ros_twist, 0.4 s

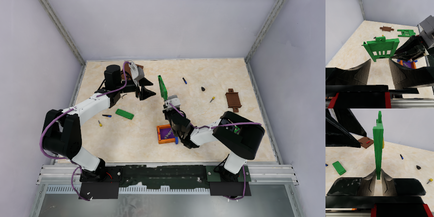R 324 -20 134, 95 30 -6, 30 -95 4, 14. L 371 51 203, 26 -95 -18, -96 -26 0, 58. Camera -108 -19 862, 48 3 -88, 0 -100 -3

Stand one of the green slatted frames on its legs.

right_twist: {linear: {x: -0.003, y: 0.030, z: 0.004}, angular: {x: -0.01, y: 0.00, z: 0.00}}
right_gripper: {position: 0.000}
left_twist: {linear: {x: 0.000, y: 0.000, z: 0.000}, angular: {x: 0.00, y: 0.01, z: 0.00}}
left_gripper: {position: 0.058}
